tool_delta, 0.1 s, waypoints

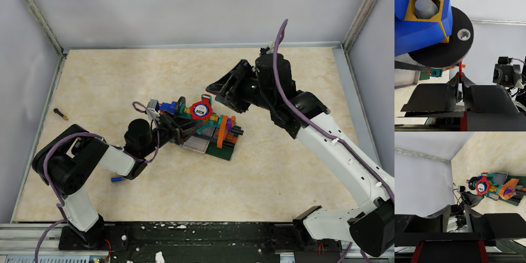R 23 645 475, -58 46 67, 55 83 -9, 38. L -28 804 479, 77 5 64, 2 -100 6, 6. Camera 953, -3 87 49, 100 4 0

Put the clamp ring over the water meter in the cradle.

R500500500501500499499 L501502500495499503494
